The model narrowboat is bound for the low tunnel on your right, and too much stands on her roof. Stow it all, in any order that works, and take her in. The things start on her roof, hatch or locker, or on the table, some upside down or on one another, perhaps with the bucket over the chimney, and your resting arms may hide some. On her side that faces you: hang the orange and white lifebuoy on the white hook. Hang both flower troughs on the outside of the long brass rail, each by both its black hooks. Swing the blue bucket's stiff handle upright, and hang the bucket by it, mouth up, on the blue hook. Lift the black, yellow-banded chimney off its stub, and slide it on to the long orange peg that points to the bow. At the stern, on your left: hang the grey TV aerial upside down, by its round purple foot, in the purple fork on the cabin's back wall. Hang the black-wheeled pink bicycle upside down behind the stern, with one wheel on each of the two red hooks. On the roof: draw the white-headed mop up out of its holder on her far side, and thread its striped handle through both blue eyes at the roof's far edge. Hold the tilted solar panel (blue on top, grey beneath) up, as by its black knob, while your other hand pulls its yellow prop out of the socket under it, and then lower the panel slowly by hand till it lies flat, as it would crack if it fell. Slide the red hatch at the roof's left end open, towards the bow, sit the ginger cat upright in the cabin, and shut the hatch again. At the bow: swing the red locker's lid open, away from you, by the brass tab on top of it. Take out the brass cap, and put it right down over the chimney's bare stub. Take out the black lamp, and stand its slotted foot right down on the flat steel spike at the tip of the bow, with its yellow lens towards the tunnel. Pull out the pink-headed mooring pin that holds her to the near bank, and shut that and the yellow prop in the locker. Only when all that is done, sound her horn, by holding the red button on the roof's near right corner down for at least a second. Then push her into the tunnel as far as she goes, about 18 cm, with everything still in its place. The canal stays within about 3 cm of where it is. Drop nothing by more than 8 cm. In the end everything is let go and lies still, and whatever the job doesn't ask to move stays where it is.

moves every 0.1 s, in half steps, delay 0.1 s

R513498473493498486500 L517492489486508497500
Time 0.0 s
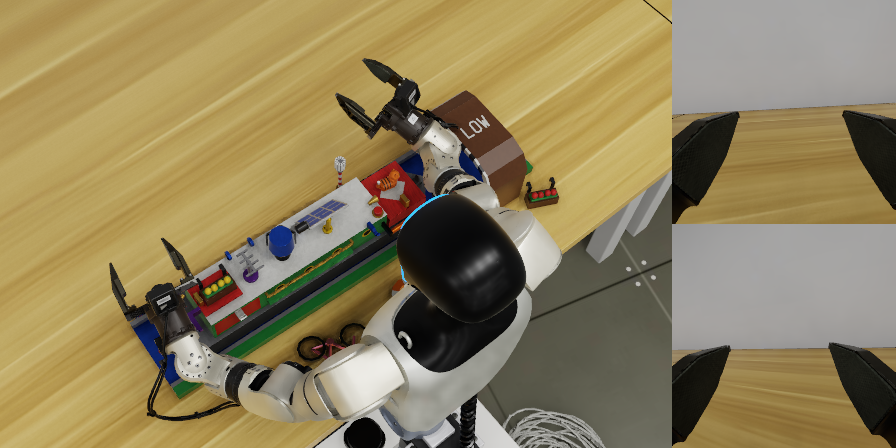C563 R506834491421466551552508585081e553831427 L425843418454471584588500548080e483839359

R527496449489494473500 L537484476474516491500
R522468423490488464500 L553466477466524492500
R512452421490486464500 L555454487468526494500
R520470423488488463500 L555464481465524490500
R526486425486490463500 L555474475465522488500
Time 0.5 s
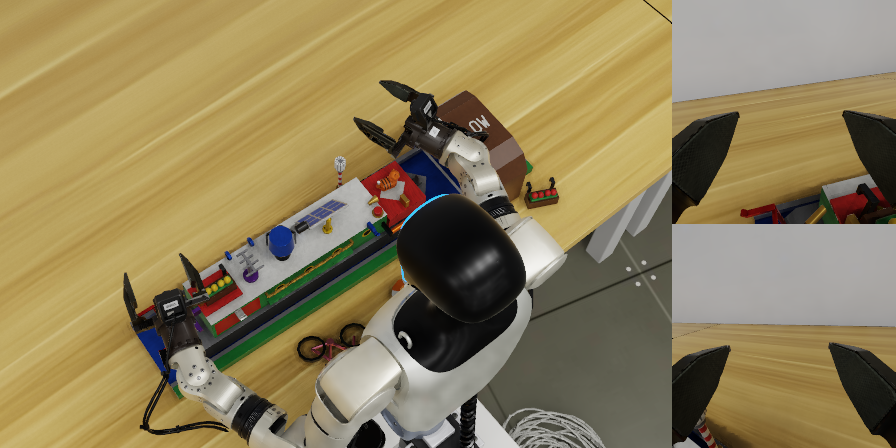C563 R514834477413494550549504587081e570841412 L435840411465497594594505535080e488841340

R532494424484490465500 L555482471465522488500
R534500424482492465500 L550484467465520488500
R540506426482494463500 L550488465465520488500
R542510428482494463500 L550492463465520488500
R541514434484494465500 L546496466467518488500
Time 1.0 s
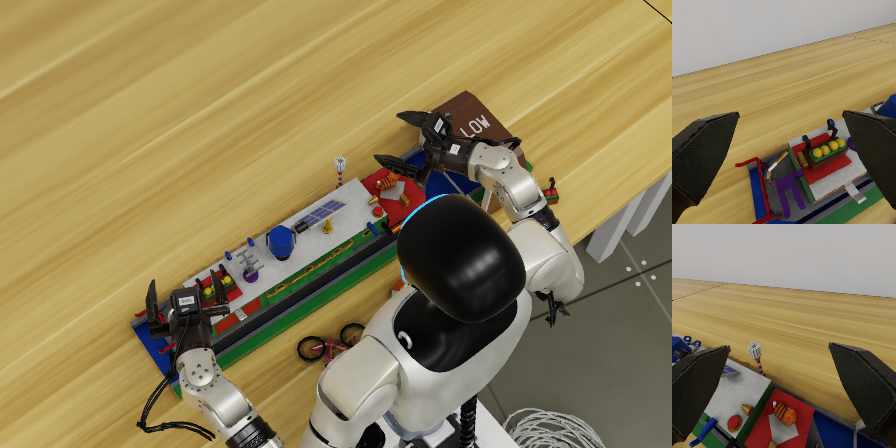C563 R521835460413525542543502590081e583839407 L446839404482527595598505517080e485833327

R537514444486496469500 L538496468471514489500
R534512454487498475500 L531496472478510491500
R525508475491500484500 L517496481486506495500
R523510481493502486500 L511496483488504497500
R523510483493502486500 L509498484488504497500
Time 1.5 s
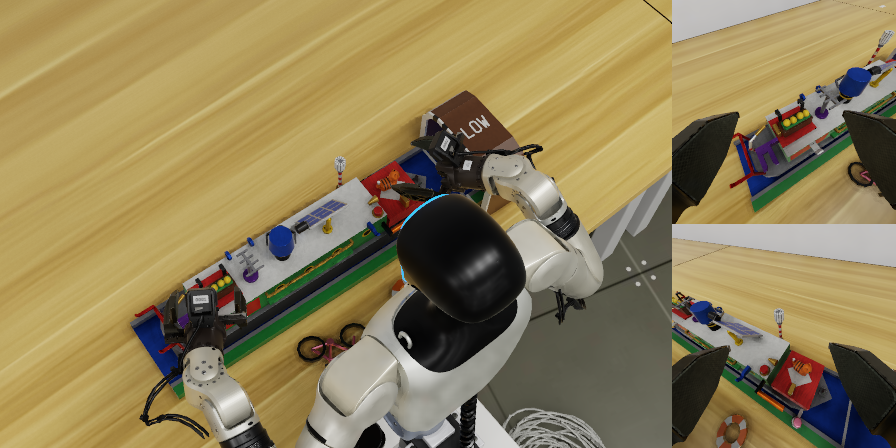C563 R526836450416542535540502592081e589836407 L454838400493543590600501507080e481827323

R523510481493502486500e524482501 L509496484490504499500
R519508485495502488500e526480503 L507498486492502498500
R515506485495502490500 L507498486492502498500
R515504487496502492500 L505496486492502498500
R517506489495502490500 L505496486492502498500
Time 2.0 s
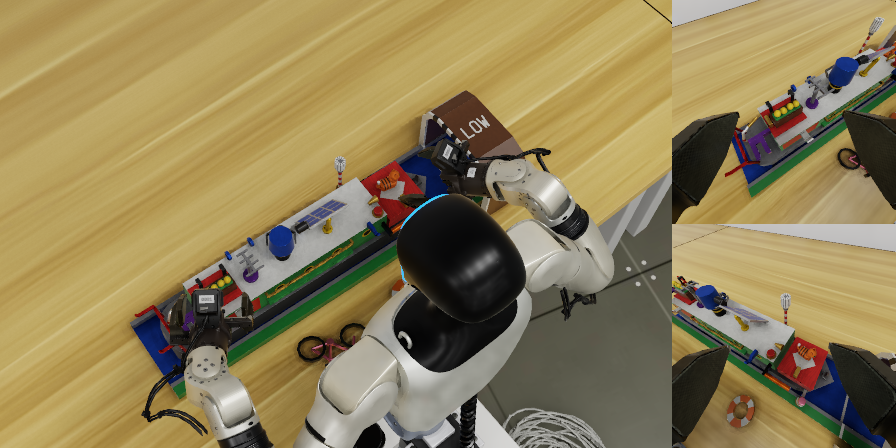C563 R528837446420550533539501592081e592833408 L457839398498550587600500503080e480825321

R518506491495502490500e522480501 L503496488492502498500
R514506495496502492500e526476501 L501498490494500498500
R510502497 L498498492
R506500504 L494494494
R508500506 L492494494
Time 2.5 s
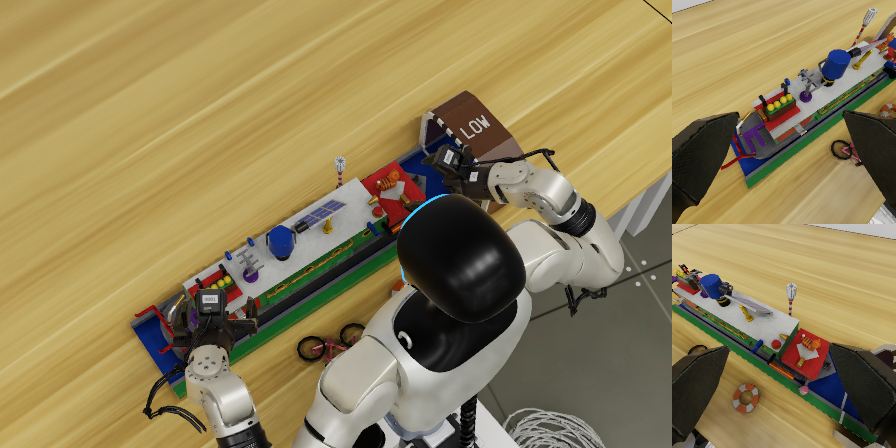C563 R529838443422554531537501593081e594830409 L458839397500553585600498501080e479823321

R508502508 L494496496
R508502508 L494496496
R506502506 L494498496
R504500504 L496498496
hold
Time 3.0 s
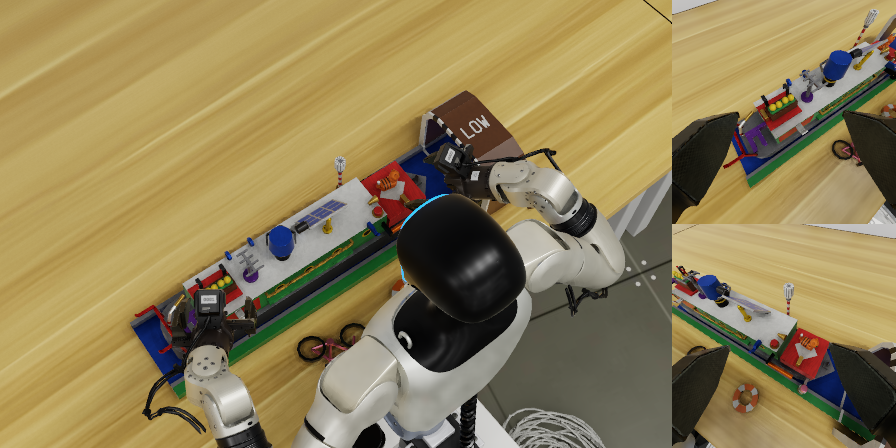C563 R530838444422554532539502592081e594830408 L457838396499553585600499502080e479823321

hold
hold
hold
L511514511506488502460
L521526525514474503460
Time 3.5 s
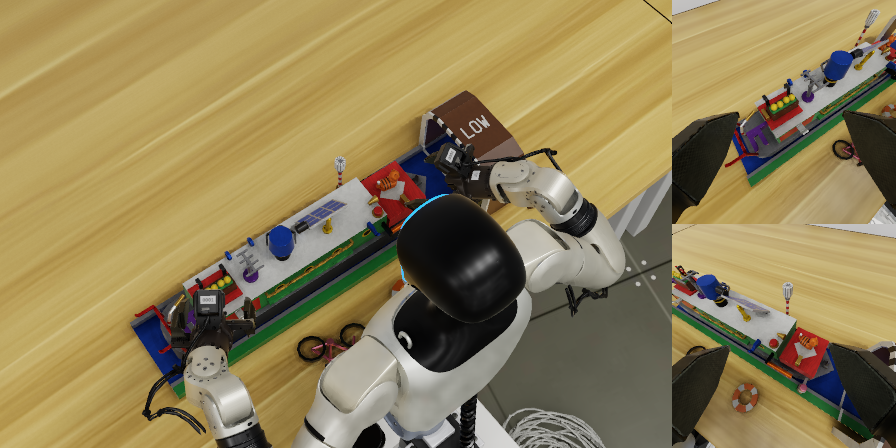C563 R530838444422554532539502592081e594830408 L457838396498553585600499503073e481824321

L534534534518468507465
L534536534517466511484
L534532536519466511494
L536530540519466511500
L534526538519470511500
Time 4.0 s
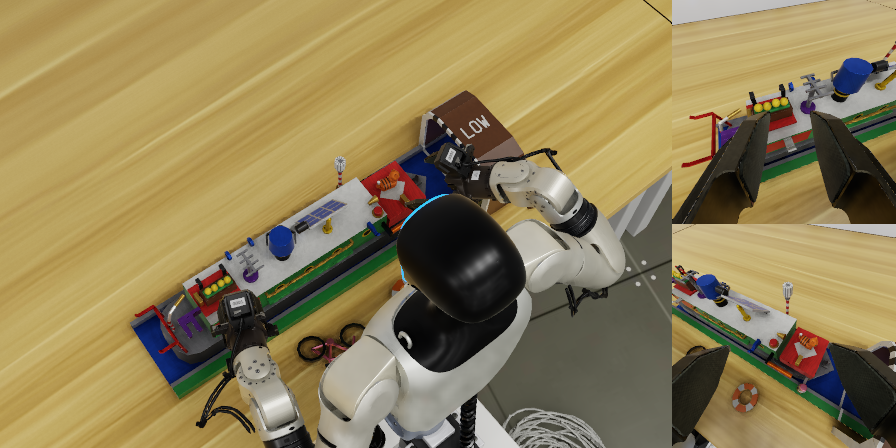C563 R530838444422554532539502592081e594830408 L464848403471540587595498532030e495836324

L534520534517476511500e549518511
L530516529514480509500e537512510
L523506521510490505500
L521504517510492503500
L519504515508490504500
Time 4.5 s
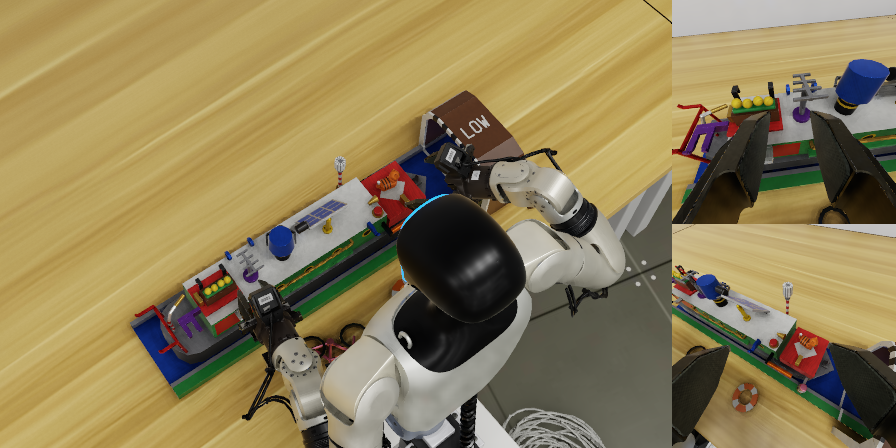C563 R530838444422554532539502592081e594830408 L467852408456532584589500546030e504840327

L521504517510490503500
L521504517508492504500
L521502515508494502500
L521502515508494502500
L519500515508494502500
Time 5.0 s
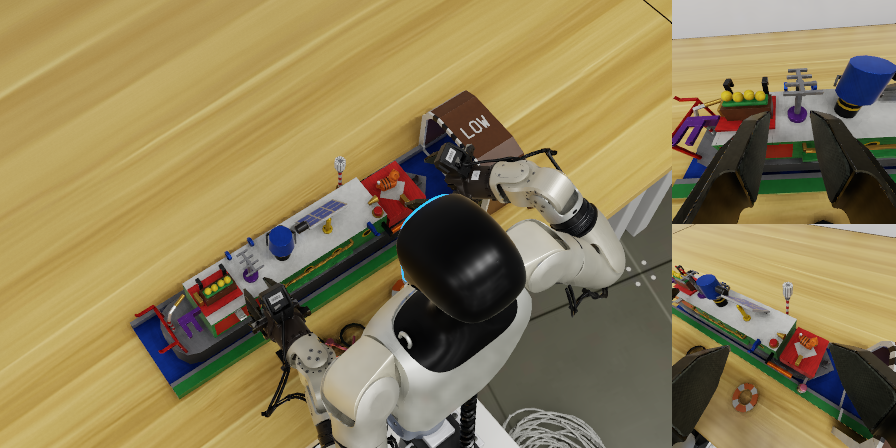C563 R530838444422554532539502592081e594830408 L469855410449528581585500553030e508841328

L517498513506496502500
L514494509
L512490507
L513488509506502500500
L513490509506502500500
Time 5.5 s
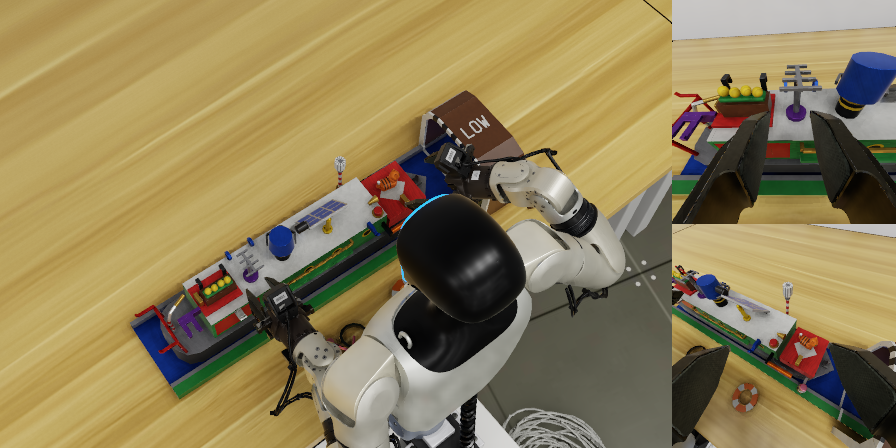C563 R530838444422554532539502592081e594830408 L469856410446527580583500556030e509841330

L512490507
L510492505
L506494504
L504494502
L502496502
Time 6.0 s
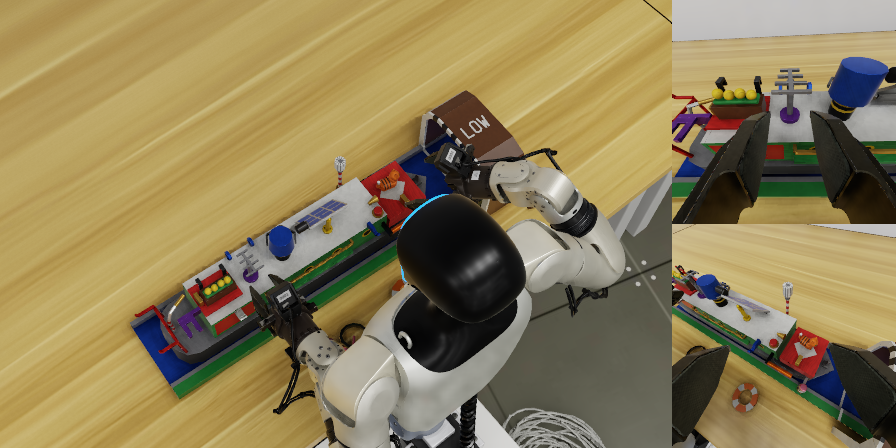C563 R530838444422554532539502592081e594830408 L471855411446525581583499556030e510841330

hold
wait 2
L491506513
L483510523500498502500
L479516527500496502500
L485514515
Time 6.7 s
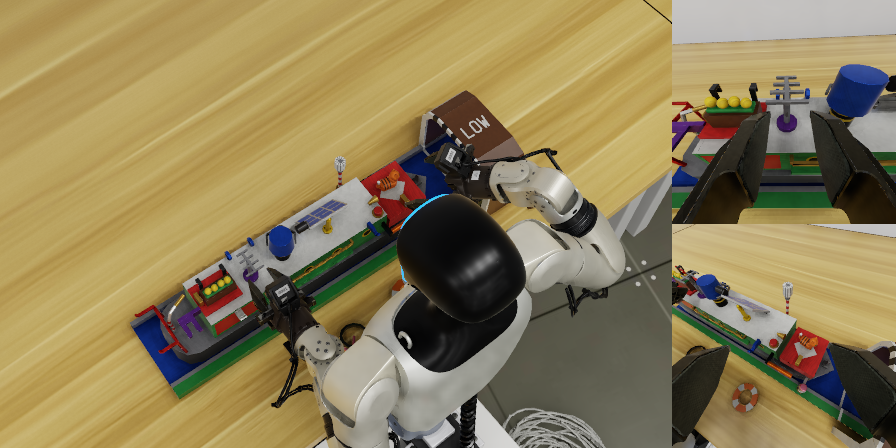C563 R530838444422554532539502592081e594830408 L470855415446523581583499556030e509843333

L490508505
L492504504
L491504511
L489506513
L487508513
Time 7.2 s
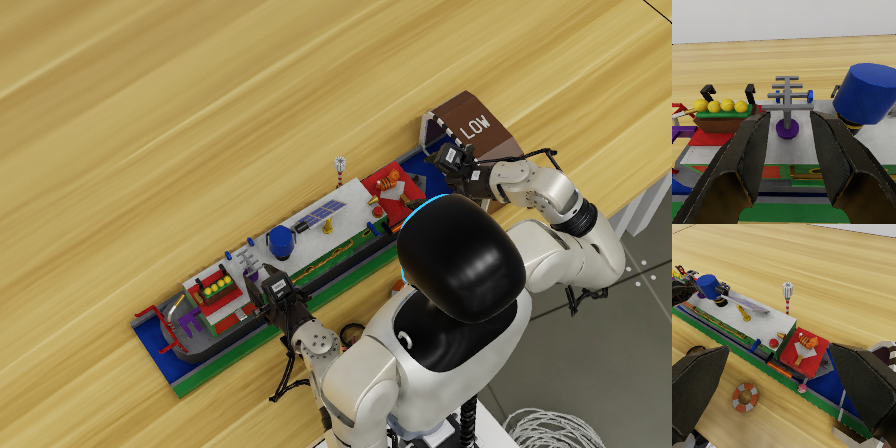C563 R530838444422554532539502592081e594830408 L468856417445523580582499557030e508844335

L487508513
L489508513
L489506513
L489506513
L492504508
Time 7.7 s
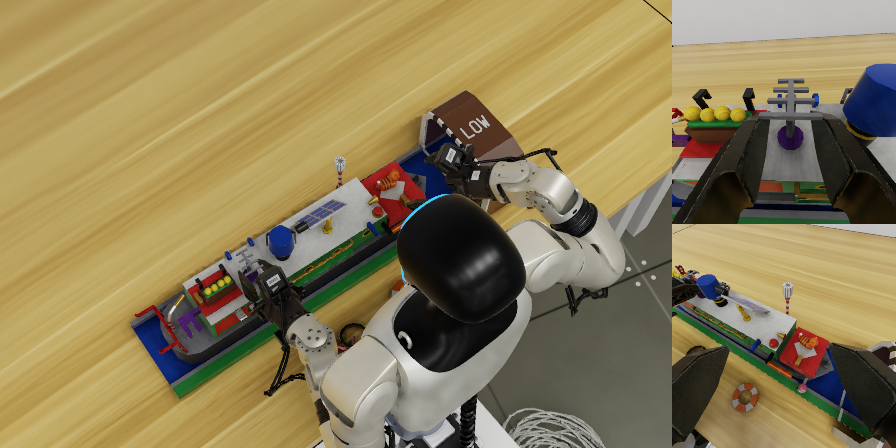C563 R530838444422554532539502592081e594830408 L466857419444523580582500557030e507844338

L496506504
L498502504
L498500504
L498500504
L498500504
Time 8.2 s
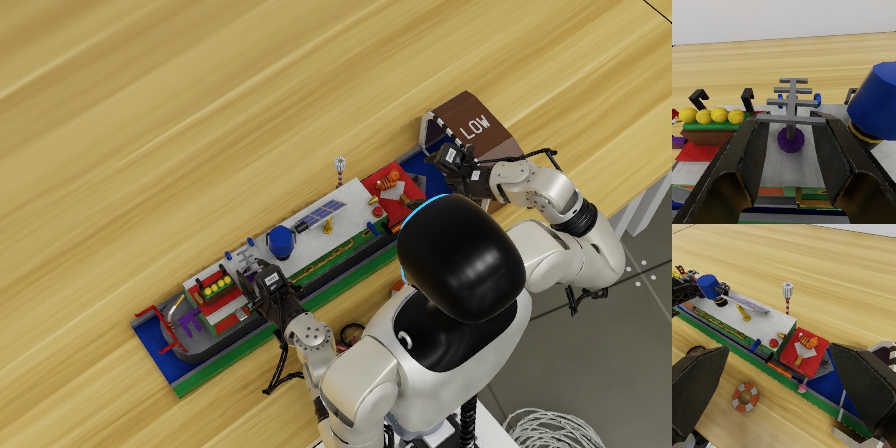C563 R530838444422554532539502592081e594830408 L465857419444523579582501558030e506845339

hold
hold
hold
hold
R528516499498510498492 L500500500500500500469
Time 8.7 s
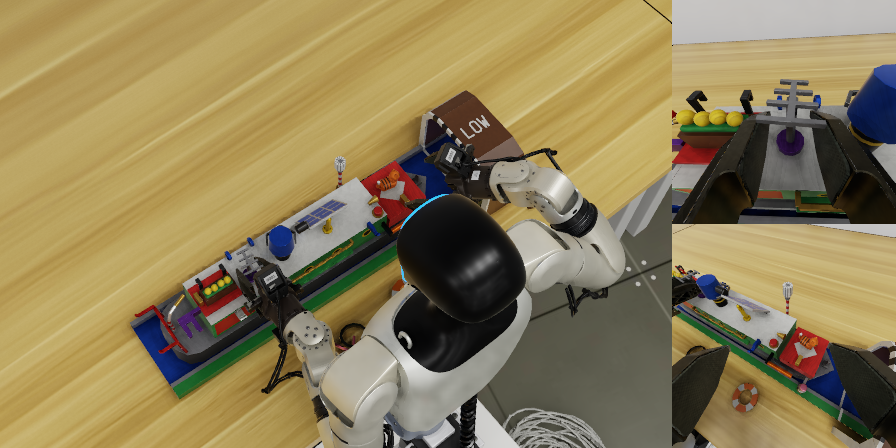C563 R530838444422554532539502592081e595830406 L465858420444523580582500557030e506845339

R554530497496518496492 L500500500500500500469
R566532501498524494495 L500500500500500500485
R564524507500524496500 L500500500500500500493
R566528507498524494500e526468431 L500500500500500500493
R566530507498524494500e523464435 L500500500500500500493
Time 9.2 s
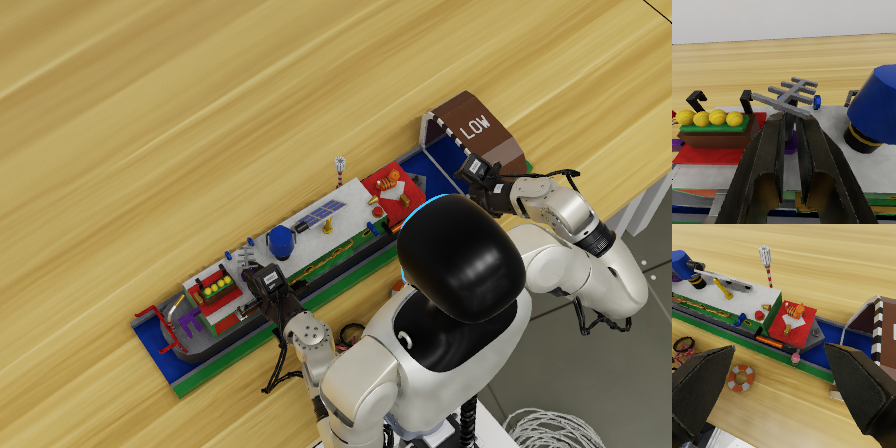C563 R545847443432561541555505583073e600827393 L465858420444523580582500557007e506845339

R567532511498526494500
R565536513498526496500
R563538511496524494500
R565542515494526492500
R567544515494528492500
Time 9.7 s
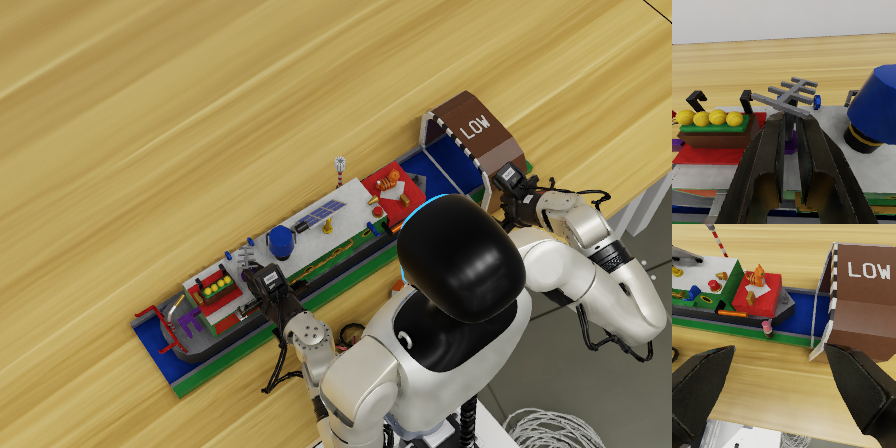C563 R559855446444565551571505570073e602823383 L465858420444523580582500557007e506845339

R567546515492528492500e501492488
R567546517491528490500e502496496 L502482500498502502493
R567546521491528490500 L502462500
R561544521492528492500 L504450500498502506493
R563548525492530492500 L510454495495506512493
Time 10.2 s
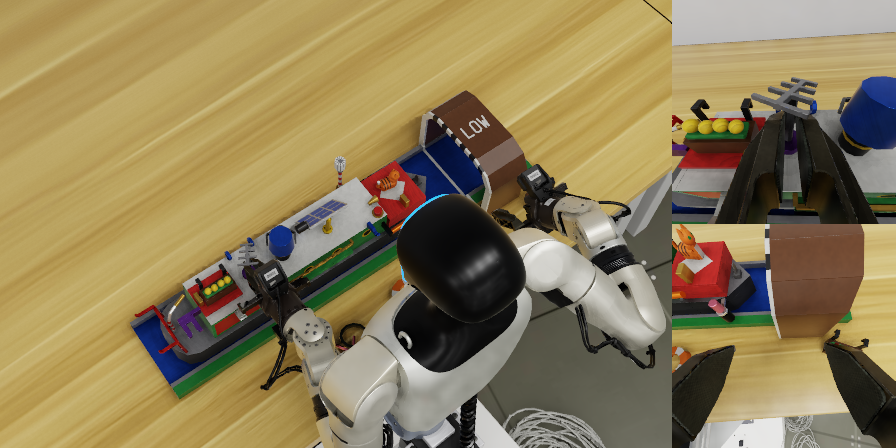C563 R573865450460571557584505554073e601824382 L466853420445524580583501556007e505845339

R564550529489530491500 L516460493491510520493
R561548527489530491500 L520462493489512525493
R559550527489530491500 L518466491489510527493
R560550531489530491500 L515468487487510529493
R558548531489528491500 L511472487487510527493
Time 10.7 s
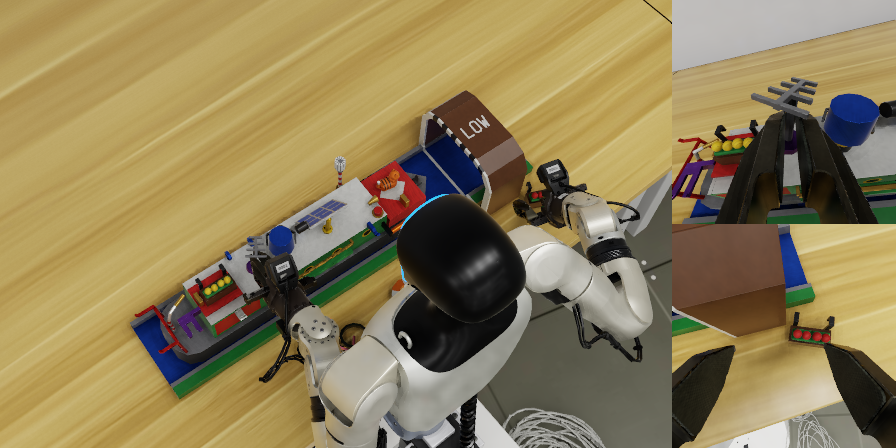C563 R583873457474576560593504536073e600828387 L469847419448523583586516549007e502844337

R541532516492518492500 L505476480486510533493
R522516501494508494500 L501480474484512537493
R510504495 L496486468482512541493
R504500498 L492490466482510539493
L488494463482510541493
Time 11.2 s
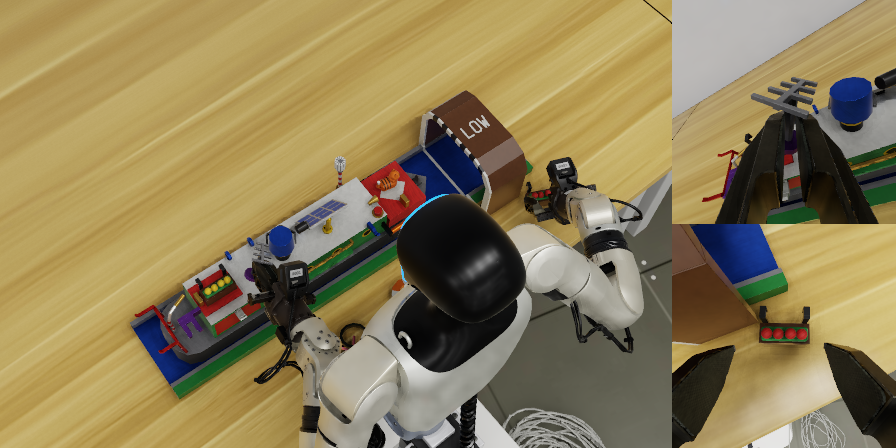C563 R589879460483579558597502526073e598830392 L470844413451522585581546535007e495839329

L486492463482510541493
L484492463482510543493
L484492463484510543493
L480494461484510543493
L476496459484510545493
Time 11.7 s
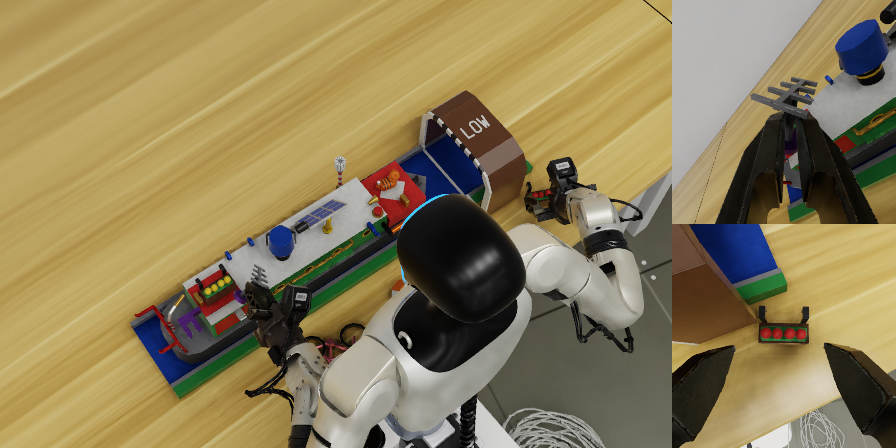C563 R589878460483579558597502526073e598830392 L467845404453521586567572519007e489829320

L476496461482510545493e494454466
L476496463482510545493e497458472
L476498467482510547493
L478500471482510547493
L479502473482508547493
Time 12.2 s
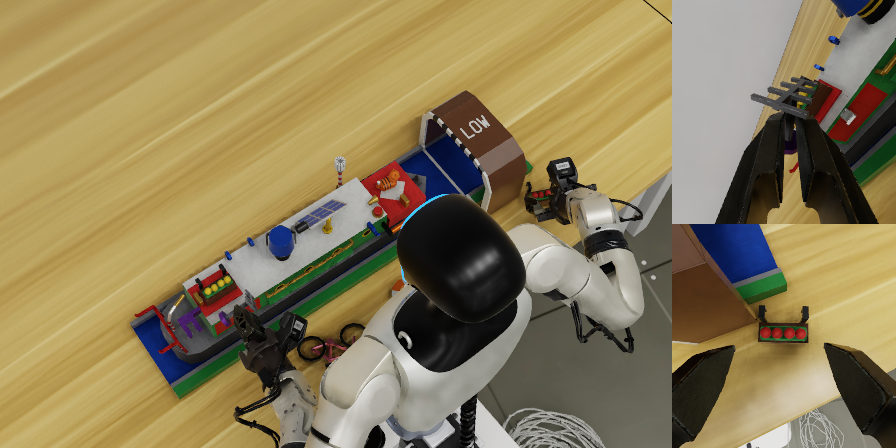C563 R589878460483579558597501526073e598830392 L463847396453520586545589504007e487821314

L481504475480508547493
L483506477480508547493
L483510477478508547493
L483512481478508547493
L485514483478508547493
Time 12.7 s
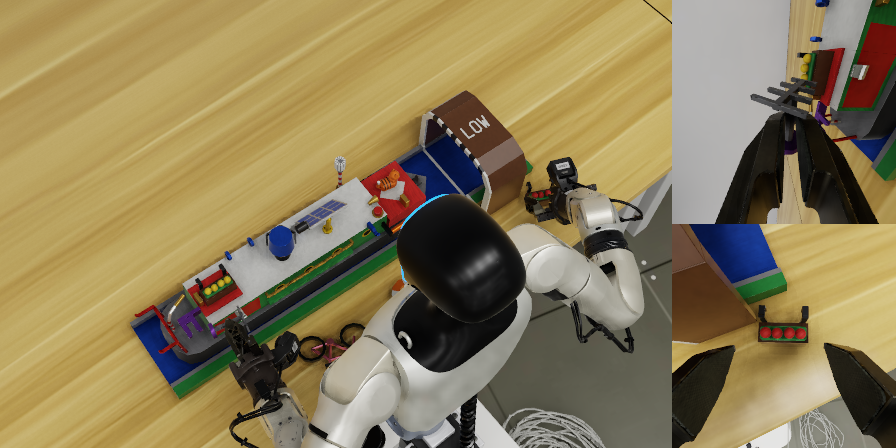C563 R589878460483580558597501526073e598830392 L459849391452517586512598487007e485817313

L485514485478508547493
L485512487478508547493
L485512489481506549493
L486514491478506547493e506514504
L488516493478506547493
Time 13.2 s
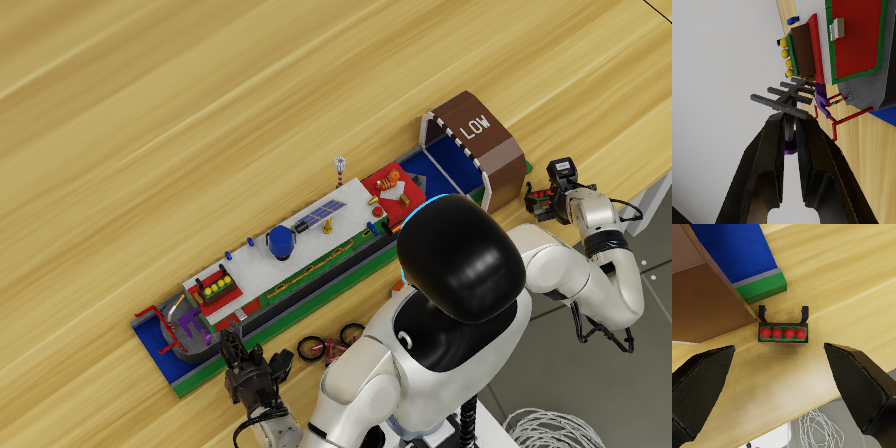C563 R589878460483580558597501526073e598830392 L457853389451515586481594473007e484818314

L488516495478506547493
L486516495479506549493
L488518495479506549493
L488518497479506549493
L490518499478506547493
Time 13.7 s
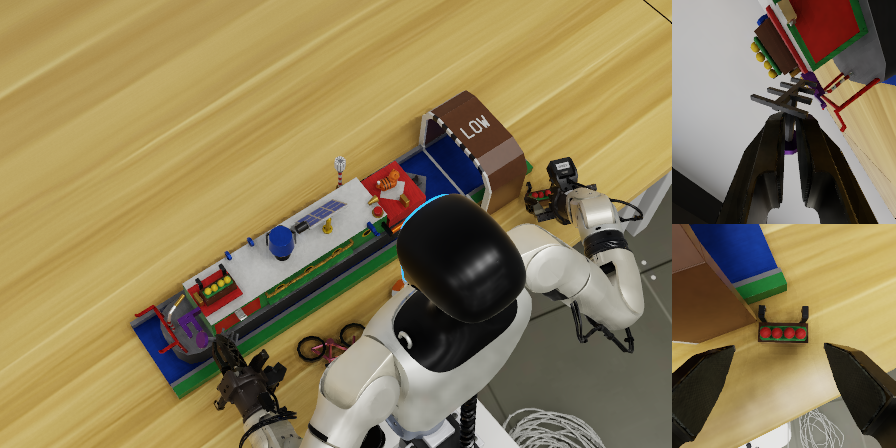C563 R589878460483580558597501526073e598830392 L455856389450511586454580463007e485823316

L490518497478506547493
L490518497478506547493
L490518497479506549493
L490518499479506549493
L490520499478506547493
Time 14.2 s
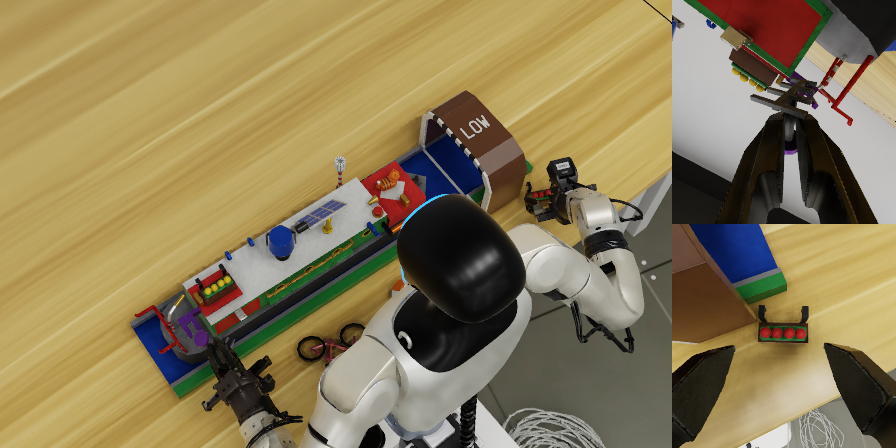C563 R589878460483580558597501526073e598830392 L453861390450507586430555455007e485827320

L490520497478506547493e485512523
L490518497478504545493e471506530
L492516494480504541493
L495516490484504531493
L495518488484504531493
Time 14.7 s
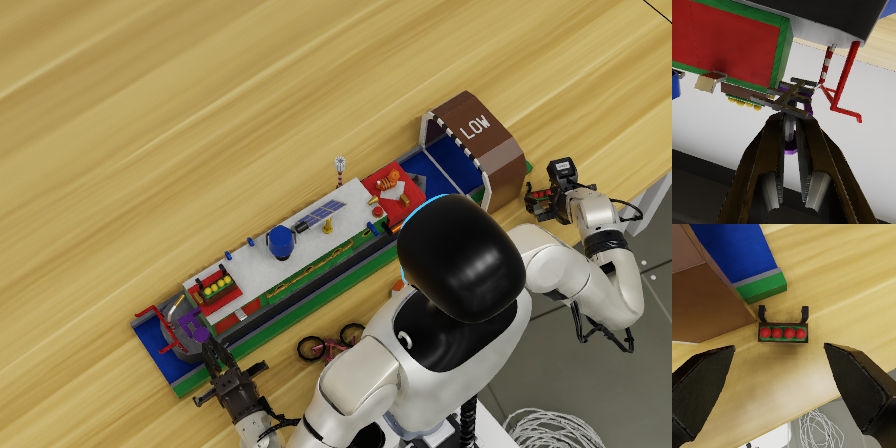C563 R589878460483580558597501526073e598830392 L450864391451503587416523452007e481831327

L495518488484504533493
L495514490484504531494
L499512488487504519493
L501506488493504510494
L497502488496500506494
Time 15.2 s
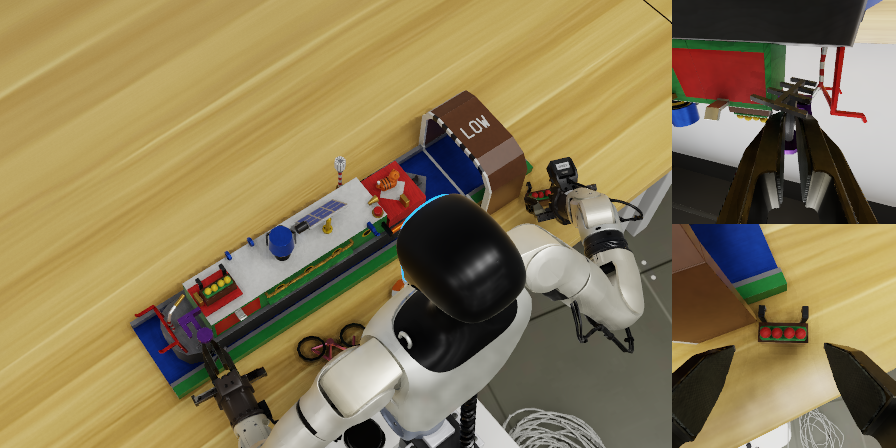C563 R589878460483580558597501526073e598830392 L451867391453503588412506453007e477831334

L493498490
L494498492
L496498494
L496500496
L498500496
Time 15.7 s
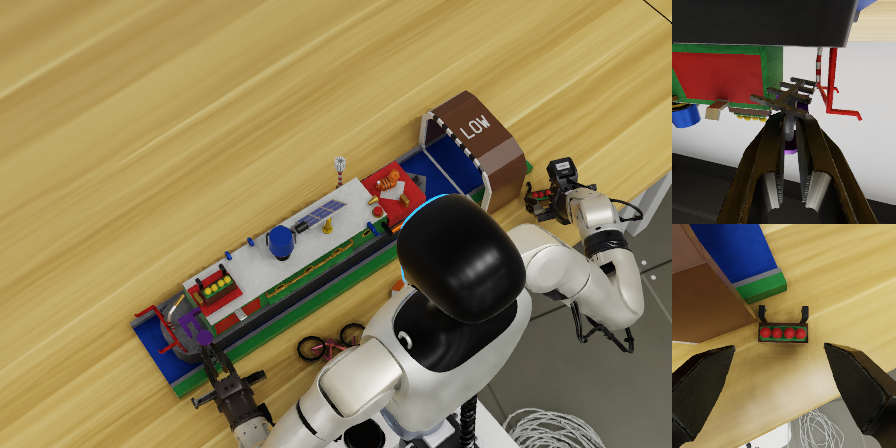C563 R589878460483580558597501526073e598830392 L450867390452502588412505452007e477831334

hold
hold
hold
hold
L490500507
L483500515
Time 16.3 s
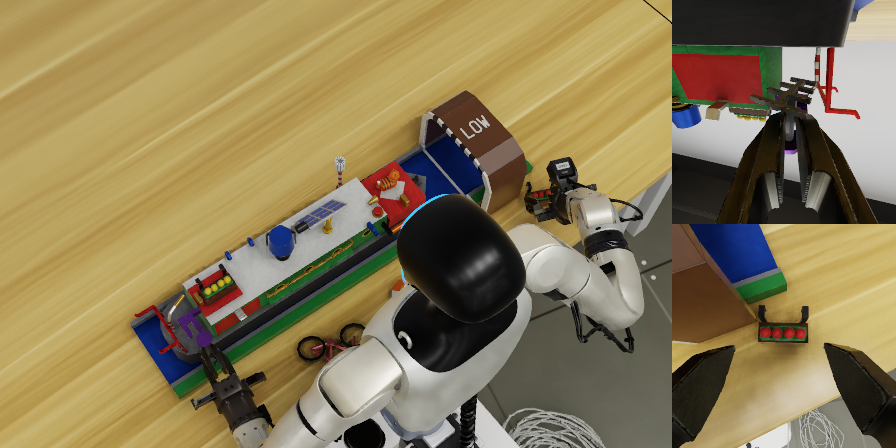C563 R589878460483580558597501526073e598830392 L450867390453502588412504453007e477831334

L475500523
L475502525
L481502521
L485502517
L487500519e489498523
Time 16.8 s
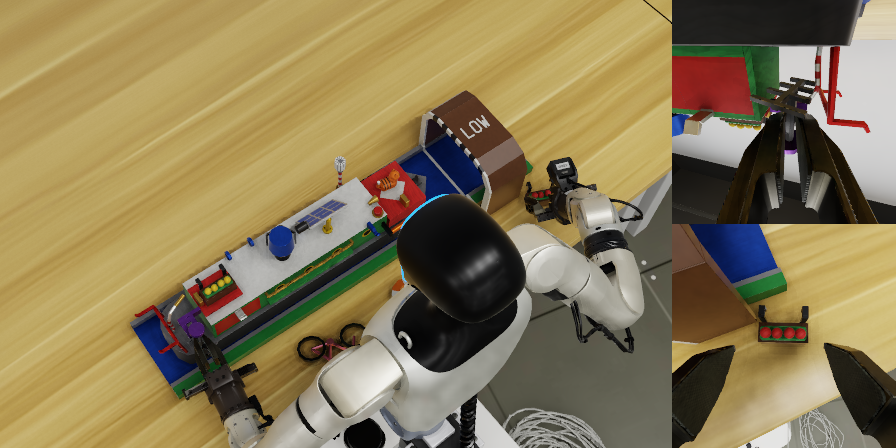C563 R589878460483580558597501526073e598830392 L446867394453503588412503453007e476832336

L489500521e489500525
L491502516
L497506510
L496502508
L498502506
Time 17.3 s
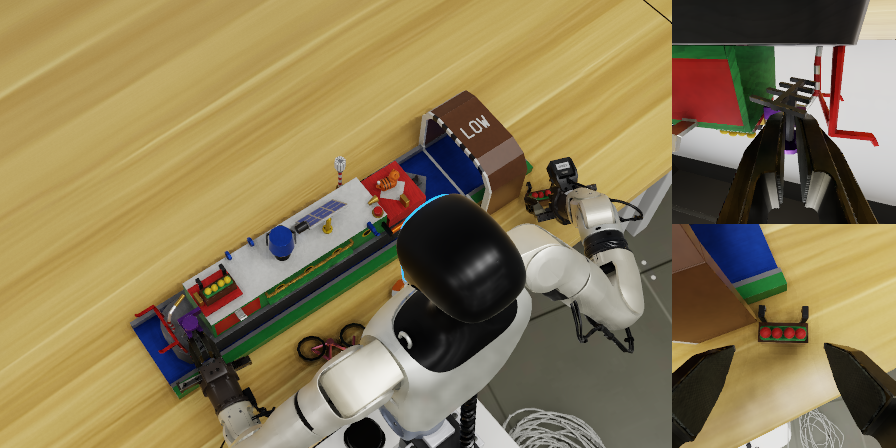C563 R589878460483580558597501526073e598830392 L444867397452502588412503452007e475832339

L498504508
L498510508
L498508508
L500504506
L500504504
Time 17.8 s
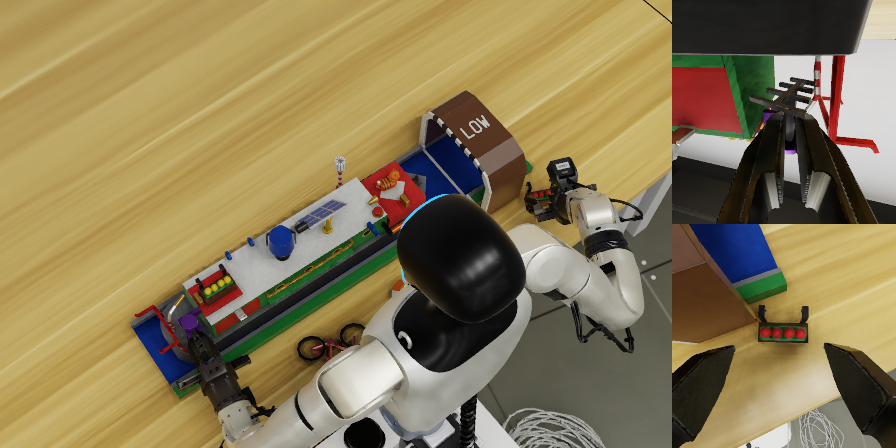C563 R589878460483580558597501526073e598830392 L444868397452502588412503452007e475833340

L500504504
L500502504
L500502504
hold
hold
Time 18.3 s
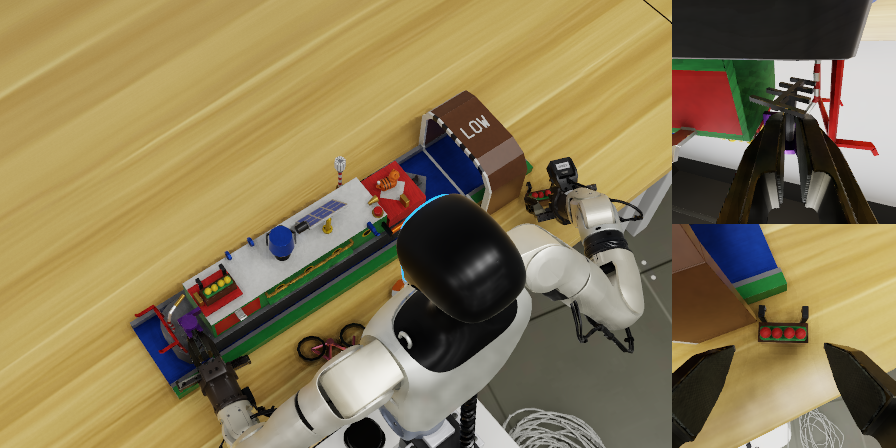C563 R589878460483580558597501526073e598830392 L444868397453503588412503453007e475833340

hold
R499514510500502500500
R499526518500504500500
R501532520
R501522512
R500520508500504498500
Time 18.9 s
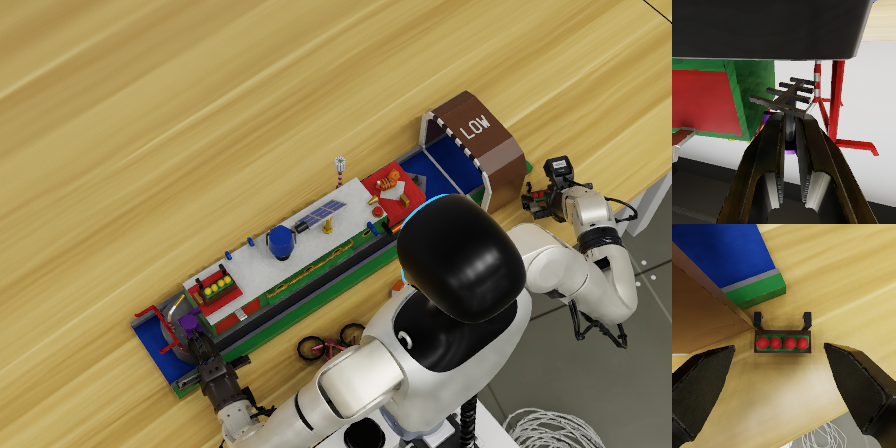C563 R589883463484580558597501524073e596832395 L444868397453503588412504452007e475833340

R499516510
R499518512
R499516510
R499516510500502500500
R499516510
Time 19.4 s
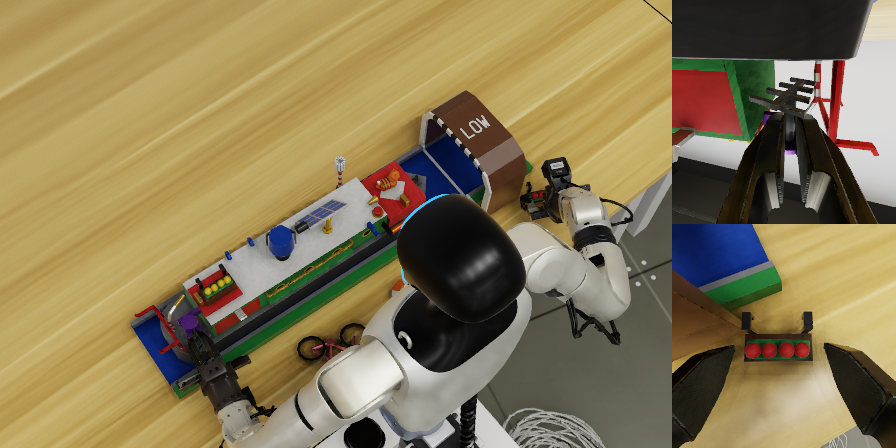C563 R589886465486580559597501522073e595833397 L444868397453503588412504452007e475833340

R498514508
R498510504
R496504502
R494502502
R494500502
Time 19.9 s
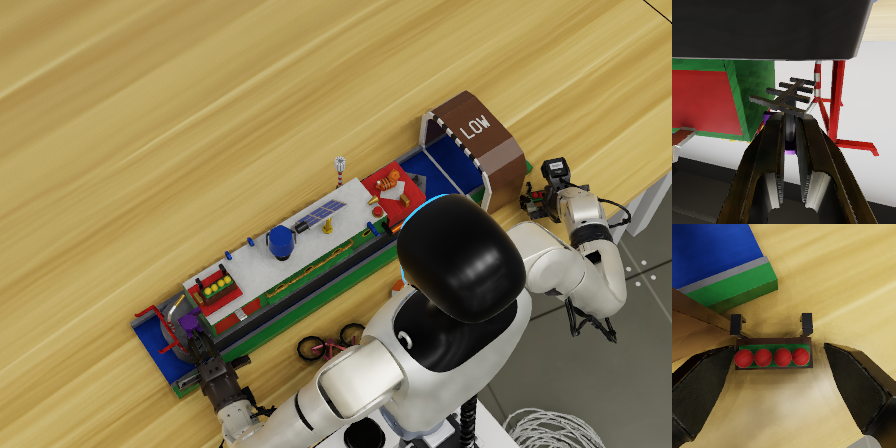C563 R590888466487580559598500521073e594834398 L444868397453503588412504453007e475833340

R496500502
R496500502
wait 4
R500500500500502500473 L500500500500500500514
R500500500500502500473 L500500502500500500512
R500500500500502500485 L500498500500500502508
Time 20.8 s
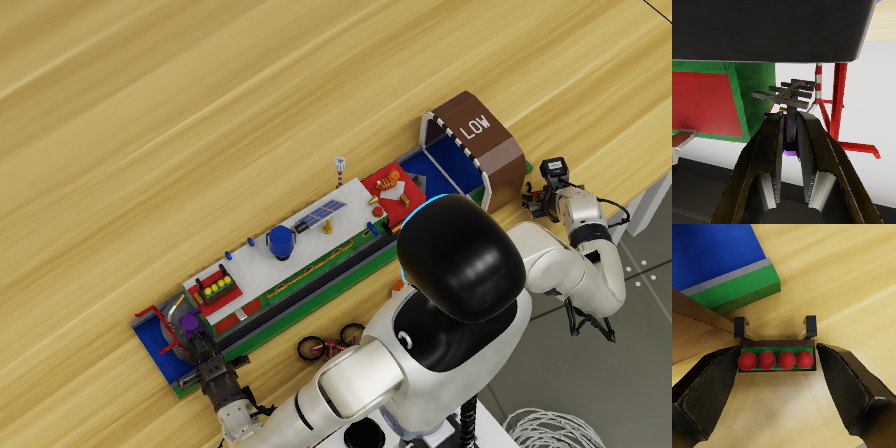C563 R589888466487580559598501522057e594834398 L444868398453503588412504453014e475833340

R500500500500500500492
R500500500500500500492 L502500496
R500500500500500500492 L500500496
hold
L500502496
L513502473
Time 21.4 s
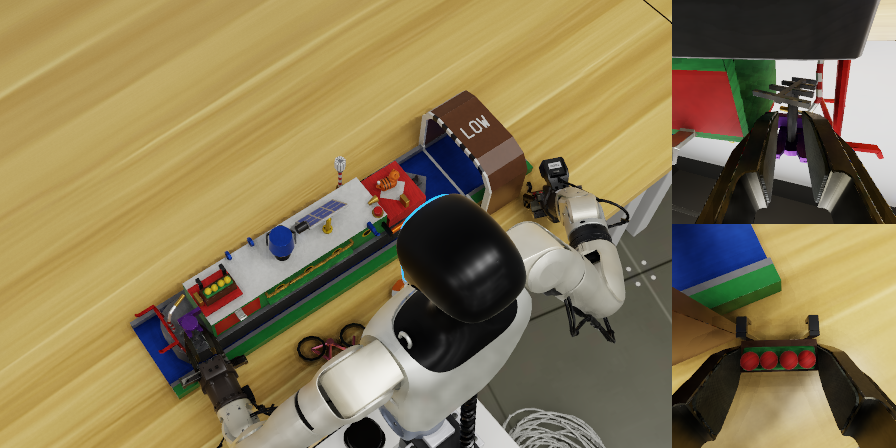C563 R589888466487580559598501522054e594834398 L444868398453502588412503453018e475833340

L525500451
L528496455503500490540
L523488471509498482540
R502472498 L513486485513494471537
R504446496 L507486490512492465518
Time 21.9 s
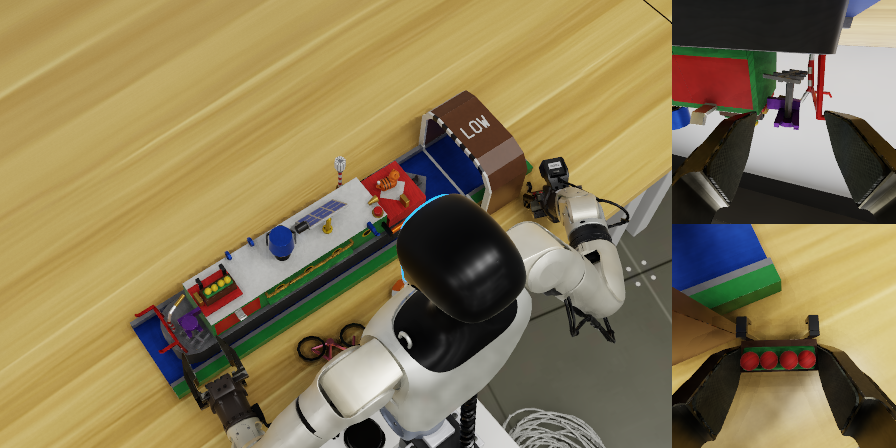C563 R589887466487580558598500522054e595832397 L448867390451504587414512451063e475831335

R517432483498490504490 L504488494512490463507
R528434468494484508490 L504490498512492463500
R526446469495484510490 L504494500510494469500
R504452464495482512490 L502492500510492467500
R490454454495480512490 L502488502512490463500
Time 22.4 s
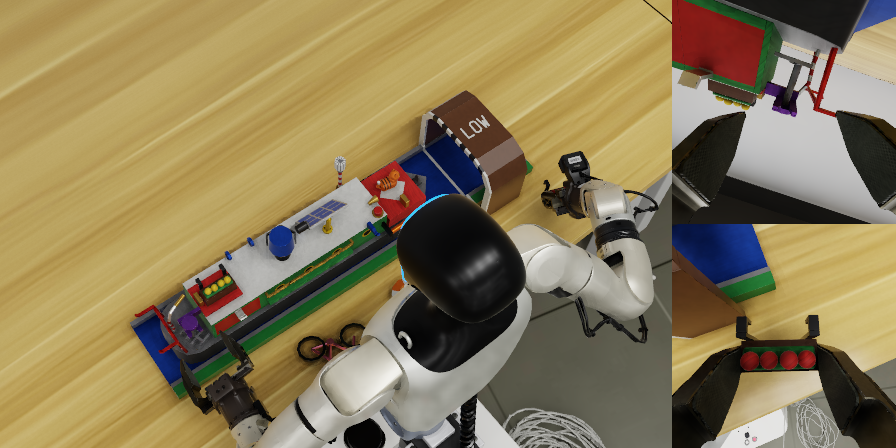C563 R594876460480582554595504530054e601826393 L448865389448508585422535448070e474826331

R463464452494484508490 L502486502512490461500e501478474
R440474459496488508490 L504488504514490461500e503480476
R444484471498492506490 L502486508513494471500
R448490471496494502490 L501484510513496473500
R440494469496496500490 L502488504511496471500
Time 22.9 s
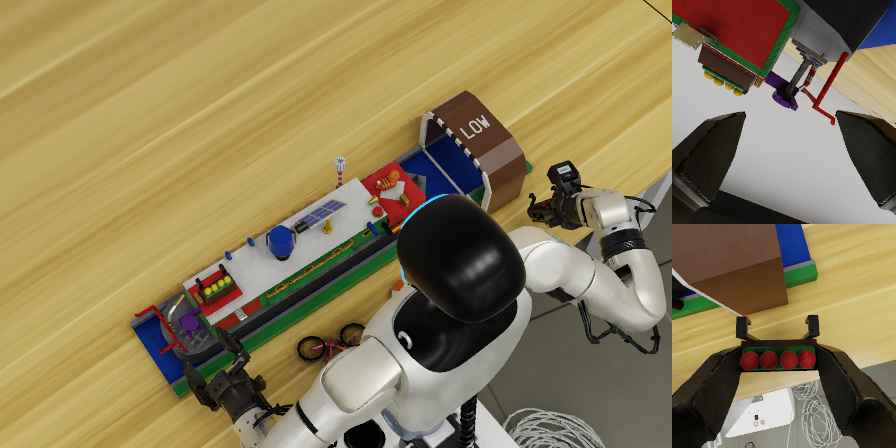C563 R585870450469582548591511540054e603824388 L448862389445515582437557447070e473822327

R434498465496496500490 L502490502511494471500
R430500464494494500490 L504488504511494471500
R428500462492494500490 L504488504510494469500
R428502462492494502490 L504486506512494469500
R428504458492494500490 L506486506512494469500
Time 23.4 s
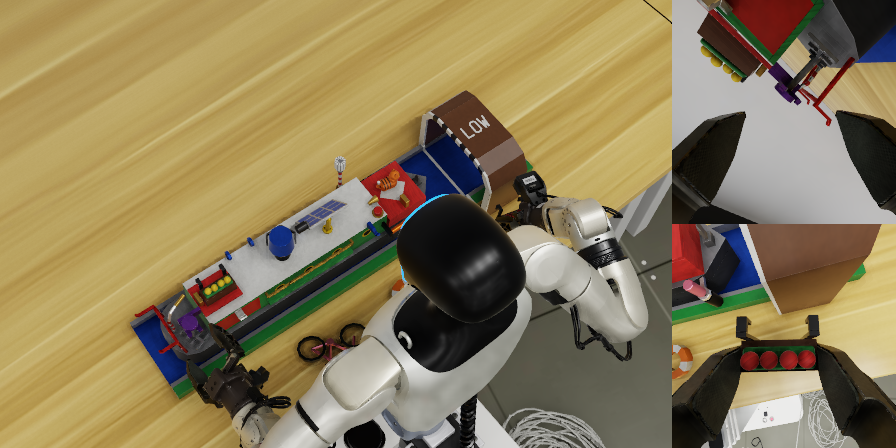C563 R568869444467583544590513542054e597830386 L448860389444522580455573448070e472818325

R428504458492492500490 L504486506513494471500
R428502458492492500490e466528506 L504486506513494471500
R430502456492492500490e462526506 L506486508513494471500
R421502452490490503490 L506486508512494469500
R422500456492490504490 L506486508513494471500
